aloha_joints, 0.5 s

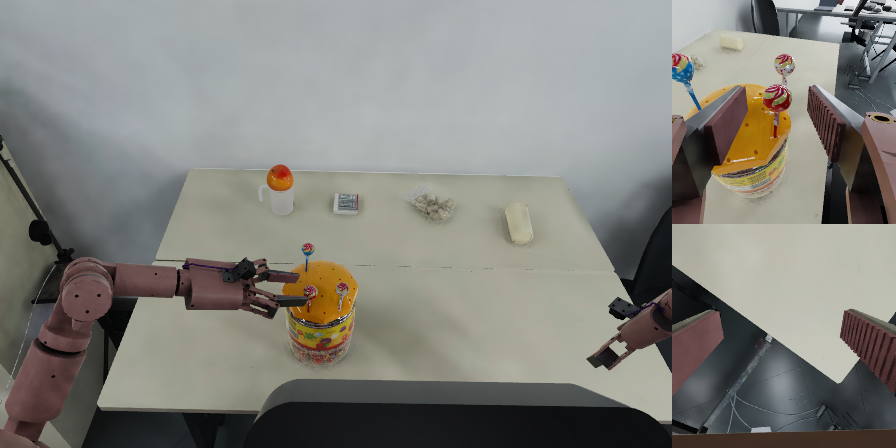R joints -73 54 122 -128 56 136 -15, 386 -444 215, 28 1 -96, 61 -78 17, 81. L joints -105 -93 100 -123 -47 76 29, 447 109 281, 29 -86 -41, -95 -32 -1, 46. Camera -80 49 935, 73 -1 -68, 1 -100 2
[-1.826, -1.618, 1.753, -2.144, -0.828, 1.334, 0.502, 0.56, -1.275, 0.937, 2.121, -2.229, 0.974, 2.379, -0.267, 1.00]

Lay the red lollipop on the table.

[-1.701, -1.700, 1.689, -1.997, -1.012, 1.101, 0.833, 0.57, -1.275, 0.937, 2.121, -2.229, 0.974, 2.379, -0.267, 1.00]
